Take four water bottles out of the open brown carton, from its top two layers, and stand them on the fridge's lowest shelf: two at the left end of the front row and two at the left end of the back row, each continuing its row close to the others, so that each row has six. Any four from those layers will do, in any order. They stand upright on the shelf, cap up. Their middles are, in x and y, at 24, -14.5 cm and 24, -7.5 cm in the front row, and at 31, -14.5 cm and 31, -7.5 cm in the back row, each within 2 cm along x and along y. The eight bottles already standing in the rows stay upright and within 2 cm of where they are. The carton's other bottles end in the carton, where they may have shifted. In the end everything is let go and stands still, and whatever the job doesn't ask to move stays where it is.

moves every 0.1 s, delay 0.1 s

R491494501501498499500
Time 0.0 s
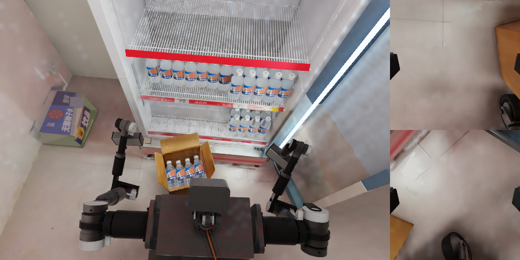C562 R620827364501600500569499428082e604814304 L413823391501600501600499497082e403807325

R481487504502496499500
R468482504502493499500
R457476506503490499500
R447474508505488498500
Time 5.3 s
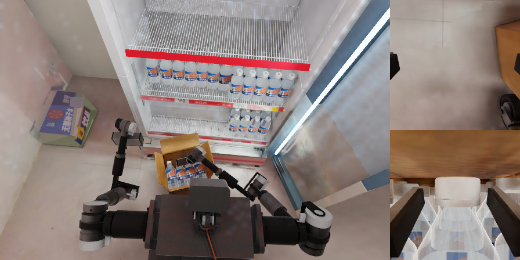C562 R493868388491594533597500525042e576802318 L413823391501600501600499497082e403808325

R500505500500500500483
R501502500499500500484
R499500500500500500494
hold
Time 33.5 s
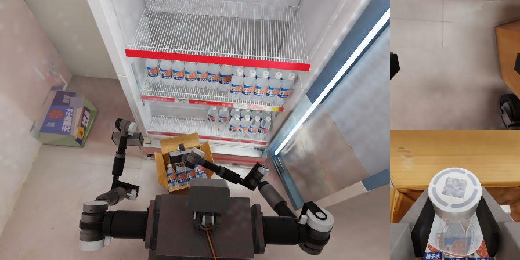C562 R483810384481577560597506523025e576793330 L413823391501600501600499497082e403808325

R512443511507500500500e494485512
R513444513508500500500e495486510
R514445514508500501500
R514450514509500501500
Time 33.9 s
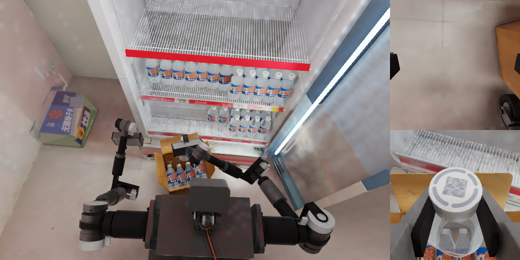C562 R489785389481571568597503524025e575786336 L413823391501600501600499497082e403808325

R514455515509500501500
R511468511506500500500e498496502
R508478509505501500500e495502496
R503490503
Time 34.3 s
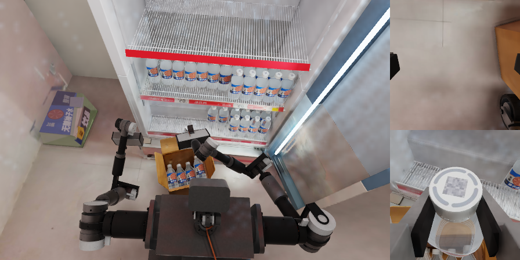C562 R495769395482562576597500523025e575781341 L413823391501600501600499497082e403808325

R500498500
hold
hold
R508498504500502500490
R516496508501505500490
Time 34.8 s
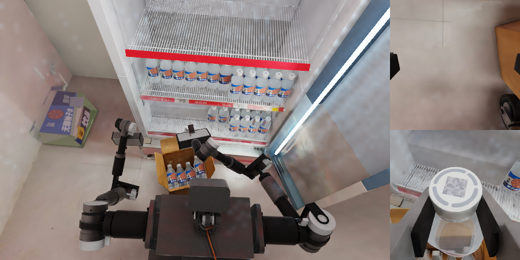C562 R496767395482562577597500523025e575781340 L413823391501600501600499497082e403808325

R527494515502509501477
R536494520503512501477e507506498
R544495523503514500477e509509497
R546498523502515500490
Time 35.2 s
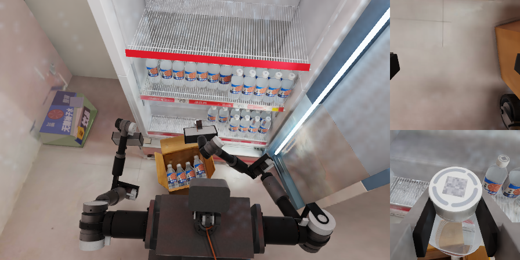C562 R511765402496559581600500505024e579782341 L413823391501600501600499497082e403808325

R547501525503514500490
R548504526503514500490
R547511526503514500490e517514494
R545516526503513500490e516518490
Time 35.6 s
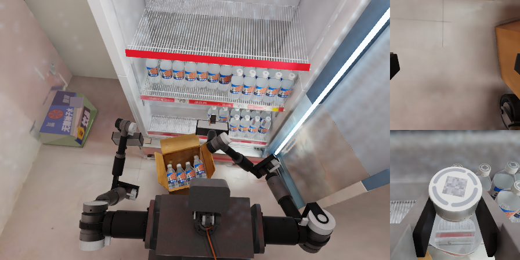C562 R530765412512555583599500486024e586785341 L413823391501600501600499497082e403808325

R538528524501510500490
R532535524500508500490
R521543523499505499490
R511548522498503500490
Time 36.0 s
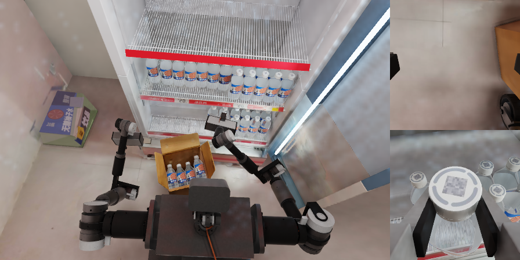C562 R545778422523553581596500472024e593792337 L413823391501600501600499497082e403808325

R507547524497502500490e505515486
R506543527497501500490e502511489
R506536520496500501490
R507529512495500502490
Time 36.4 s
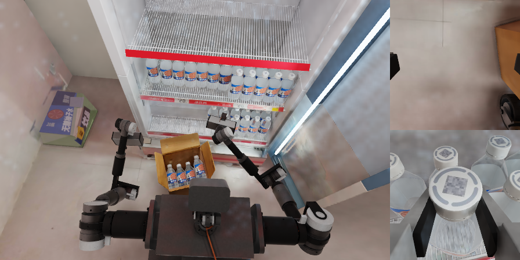C562 R548797433525557579596500470024e596797332 L413823391501600501600499497082e403808325

R506518506497500501490
R504511503
R502508502
R501508501
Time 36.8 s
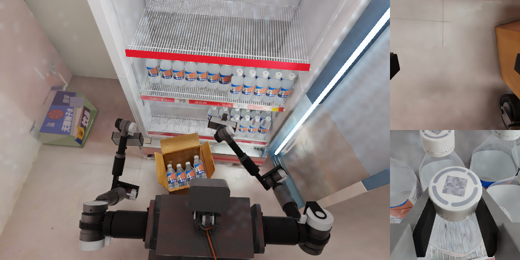C562 R551805435524560577596500471024e598798331 L413823391501600501600499497082e403808325

R500504500
hold
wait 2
R501500500499500500523
R501500500499500500523
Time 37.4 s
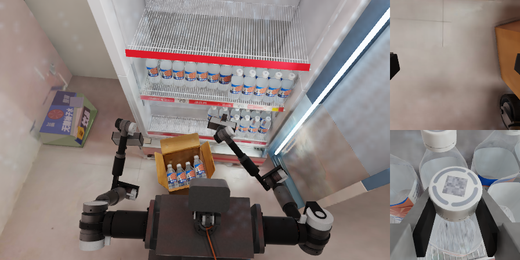C562 R550806435524559577596500471033e598799331 L413823391501600501600499497082e403808325

R500500501500500500513
hold
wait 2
R496494491
R492489482499499500500
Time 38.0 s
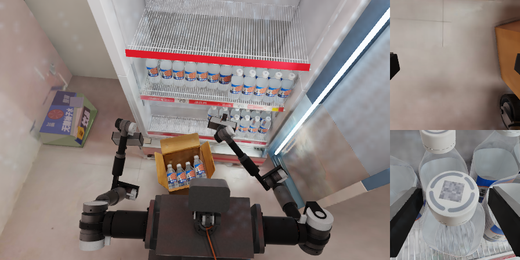C562 R551805434524560576595500470046e597798331 L413823391501600501600499497082e403808325

R480487472496495498500
R469486464493491496500
R459488461491488495500
R453492459490487494500
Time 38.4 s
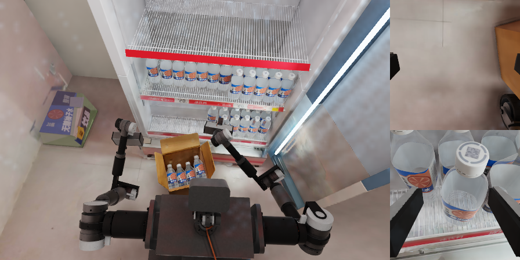C562 R539800420519567572598492482046e591797331 L413823391501600501600499497082e403808325

R450496459490486492536
R450500460489485491536
R450507461490486491509
R451513461491487491500
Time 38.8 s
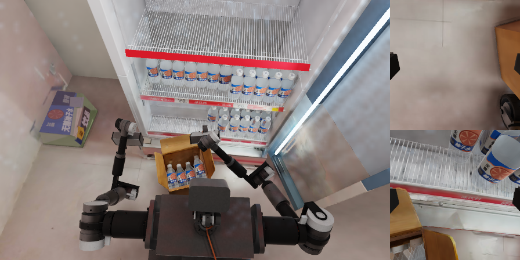C562 R519800405513575565598480503082e579793331 L413823391501600501600499497082e403808325

R459526466493489492500
R465536472495491493500e484500490
R475549479496493494500e493506489
R484557486497496495500
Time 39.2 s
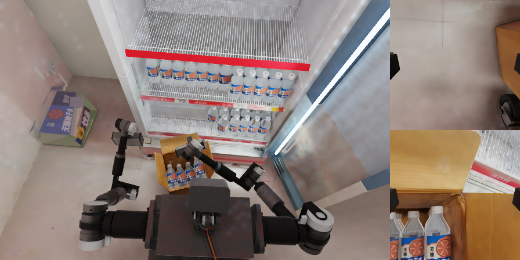C562 R502812393512580559593471520082e569792327 L413823391501600501600499497082e403808325

R491562490498498497500
R494563493499498499500
R498558495
R501553497
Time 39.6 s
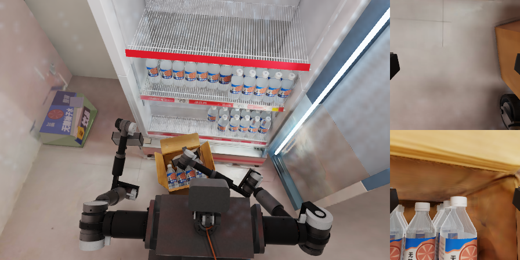C562 R496838389512581558592469525082e570798320 L413823391501600501600499497082e403808325

R501539498
R502527498e496508484
R501513499e496505488
R500505497
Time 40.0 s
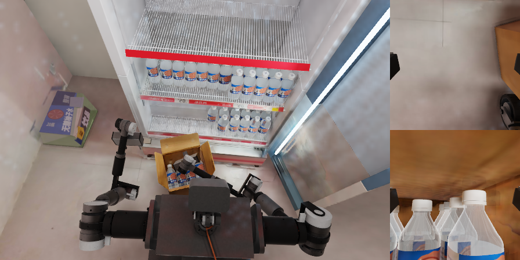C562 R497853389513581557591468525082e570802315 L413823391501600501600499497082e403808325

hold
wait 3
R502509505500500498500
R504518509
R508524508501500497500
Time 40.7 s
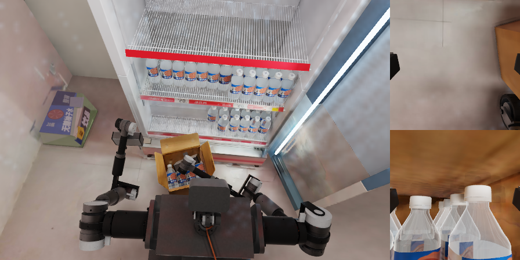C562 R498857390514581557591467525082e570802314 L413823391501600501600499497082e403808325

R510528506501500496500e497505489
R508522503e496505487
R505515499500500499500
R504511500
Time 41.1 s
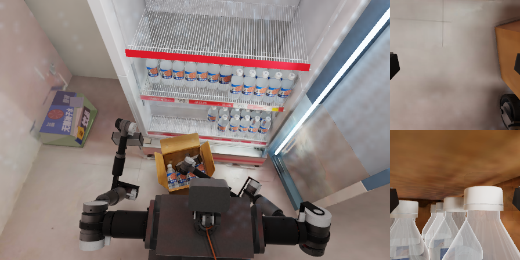C562 R501866393517580558589463525082e569803311 L413823391501600501600499497082e403808325

R503511500500501499500
R502507500500501499460
R501503500500500499460e497502493
R499500499500500500472e497502493
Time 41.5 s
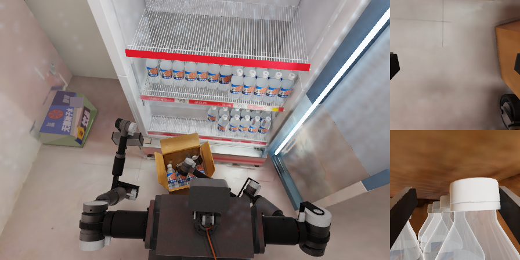C562 R503870393519579559589461524049e569804310 L413823391501600501600499497082e403808325

R500501498499500500485
hold
hold
hold
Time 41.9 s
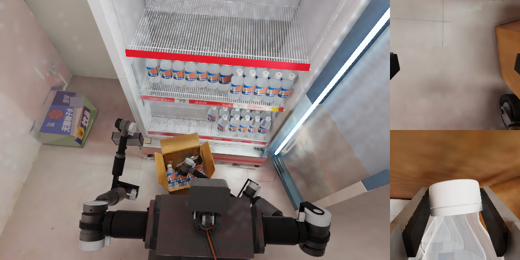C562 R502870393518579558589461524031e568804309 L413823391501600501600499497082e403808325

R497492498500500501507
R495483497499500502500
R490472496494501504500
R487463494490503505500
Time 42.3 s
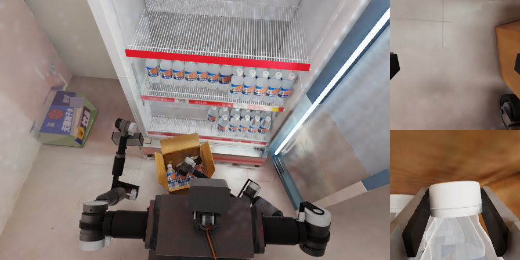C562 R501864391517583554590465525031e567802311 L413823391501600501600499497082e403808325

R485460493485504507500
R485461493480504508500
R489463495481504509500
R494463499485502510500
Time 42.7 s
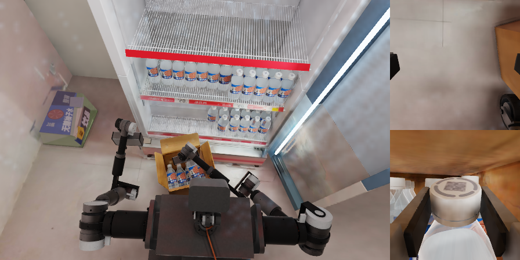C562 R495848387508595529595484526030e565796319 L413823391501600501600499497082e403808325

R497471499494500512500e517500514
R500476500502499514500e530513507
R504479501510497515500
R504481501516497516500
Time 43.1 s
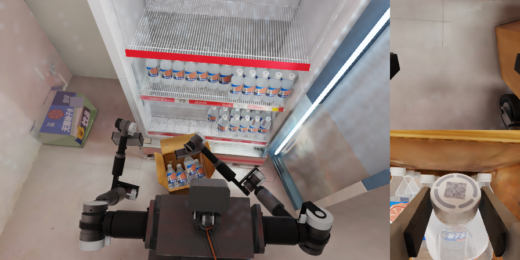C562 R493836387490595528596502529030e571796322 L413823391501600501600499497082e403808325

R505480499515497515500
R505477498513496514500e541520491
R505467501510495511500e532508503
R506458503509494507500
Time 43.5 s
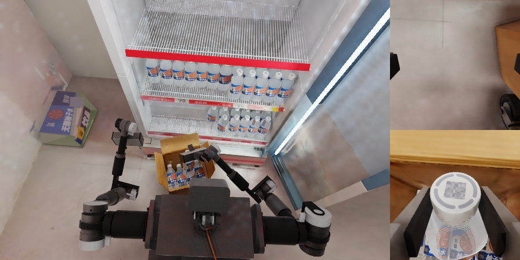C562 R494826386468583546592515537030e587806317 L413823391501600501600499497082e403808325

R505449506508495504500
R504444505507495502500
R505441508508495501500
R506442509508495501500
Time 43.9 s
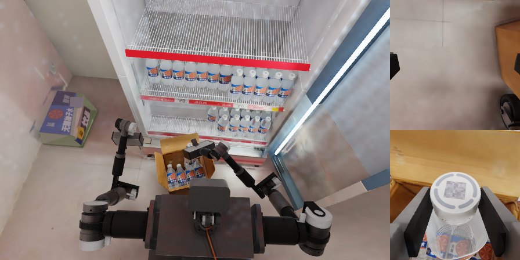C562 R497805388460576552588514546030e591803323 L413823391501600501600499497082e403808325

R508442511509495500500
R510443514510496499500
R511448515511496500500
R511454514511496500500
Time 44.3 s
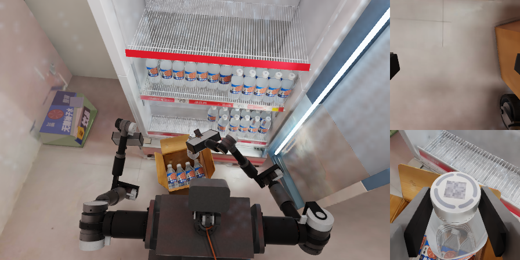C562 R500780392457568558584507554030e591794334 L413823391501600501600499497082e403808325

R510467511508498500500
R507477509506499501500
R503489505e498500500
R501497501e495502497
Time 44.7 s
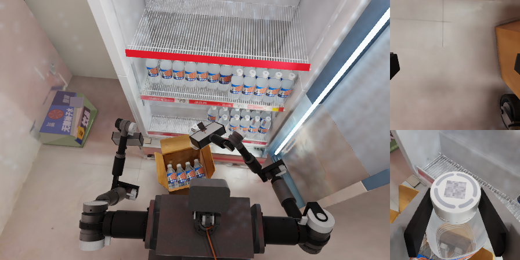C562 R504768397455562564582500558030e594790339 L413823391501600501600499497082e403808325

hold
hold
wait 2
R504498505501504501490
R507496510502508501490
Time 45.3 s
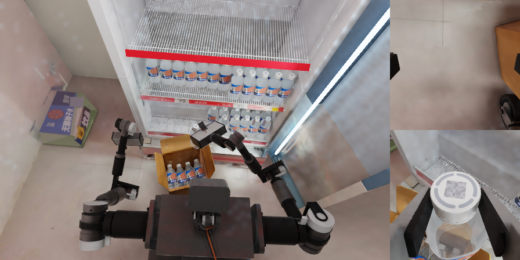C562 R505767397455561565583500556030e593790338 L413823391501600501600499497082e403808325

R513495515504514502490
R517494520506519503490
R521497524506521503490e489504493
R523499526506523502490e487504493
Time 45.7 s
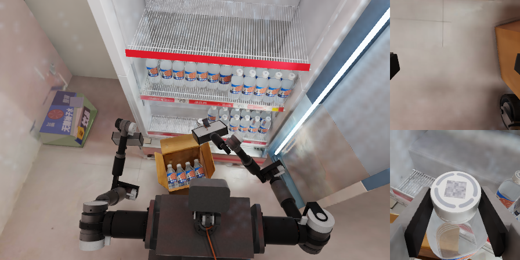C562 R512765405471555579594500534030e592791338 L413823391501600501600499497082e403808325

R525505527505524501490
R526510529505524501490
R524523529503521500490
R521535528500517499490
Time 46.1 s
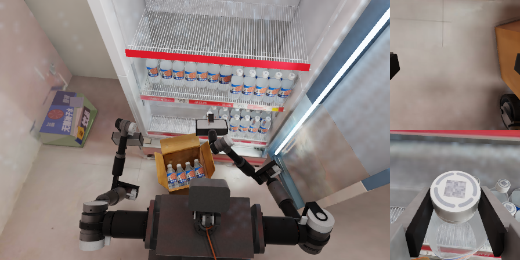C562 R524768418502548588600500498029e588792336 L413823391501600501600499497082e403808325

R514543526498510500490
R507548523498505500490
R506548524497503500490
R505545527496500500490
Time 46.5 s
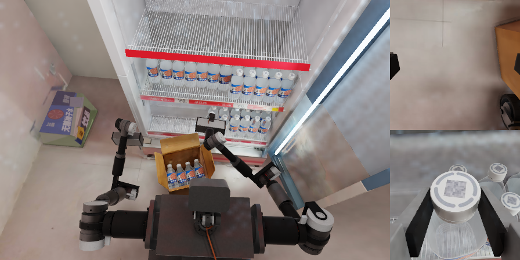C562 R529787428513549586599500484029e589795333 L413823391501600501600499497082e403808325

R507537521496500500490
R509530512495501500490
R506520506497501500490
R503512503
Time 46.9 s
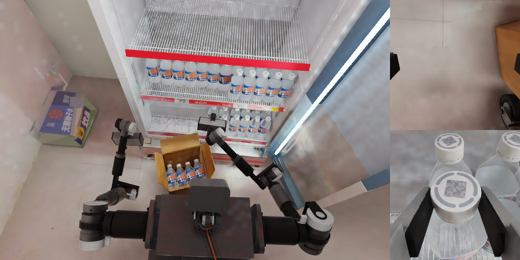C562 R533802436514555583599500483030e592797332 L413823391501600501600499497082e403808325

R502509501
R502508501
R501504501
hold
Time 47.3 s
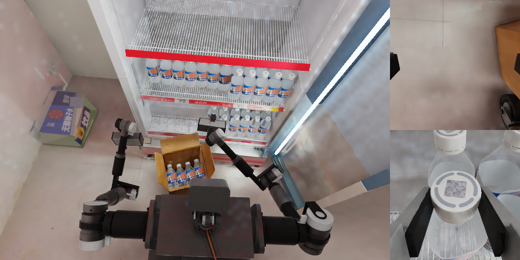C562 R532805437514554583599500484030e592798331 L413823391501600501600499497082e403808325

hold
hold
R500501500500500500520
R500500500500500500520
R500500500499500500505
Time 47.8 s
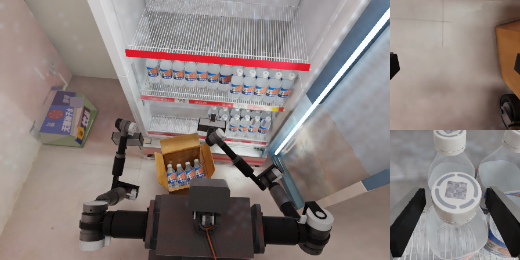C562 R532805437514554583599500484046e592798331 L413823391501600501600499497082e403808325

hold
hold
hold
R499495491
R499489483
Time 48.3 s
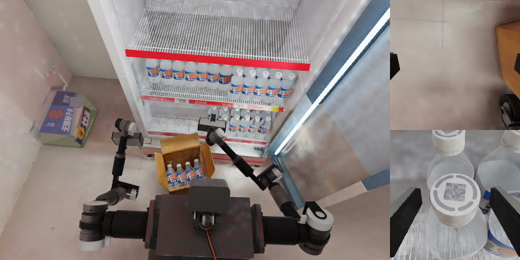C562 R533804436514555583599500483048e592798331 L413823391501600501600499497082e403808325

R500484473
R502480464501501500500
R512479458501505500500
R522481455500507500500
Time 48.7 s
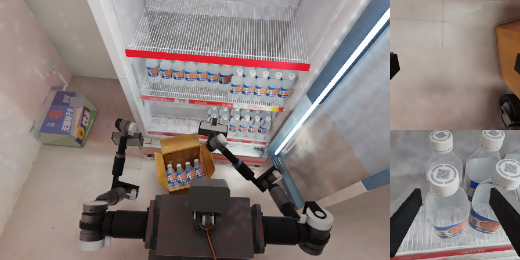C562 R535796424517554582598500480048e592800328 L413823391501600501600499497082e403808325

R527486463500508501500
R531491471500510500500
R527495480500509500500e508502501
R520498487501506501500e509501502
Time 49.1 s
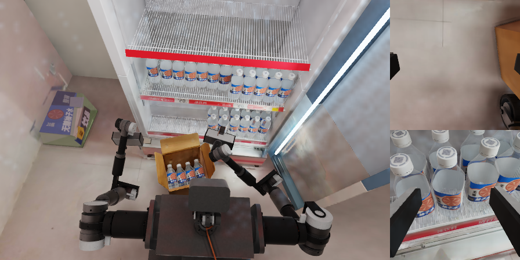C562 R546791408527555579595500467048e593802325 L413823391501600501600499497082e403808325

R511500494
R502500499
hold
hold
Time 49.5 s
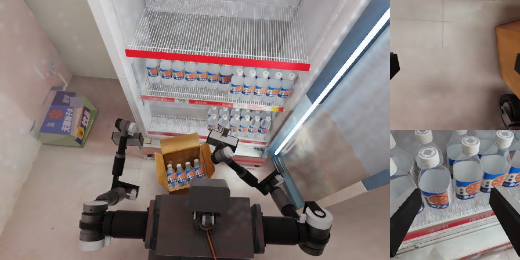C562 R549790405530554579593501464048e595803325 L413823391501600501600499497082e403808325

hold
hold
hold
hold
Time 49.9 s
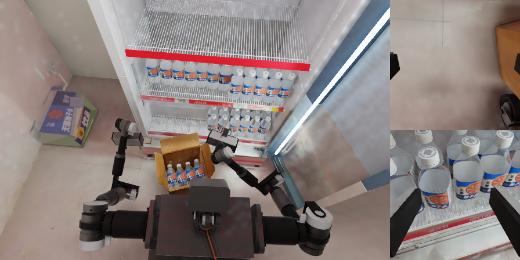C562 R549790405530554579593501464048e595803325 L413823391501600501600499497082e403808325

hold
hold
hold
hold
